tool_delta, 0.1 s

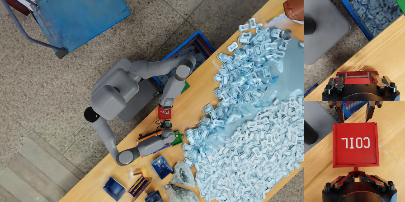R 120 1988 -232, -2 97 26, 100 0 6, 9. L 112 1975 -108, 0 99 -17, 100 1 7, 49. Camera 2011, 1 100 -4, 100 -1 0

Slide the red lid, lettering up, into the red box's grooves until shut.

R502500501500500500491 L506500495500499500501
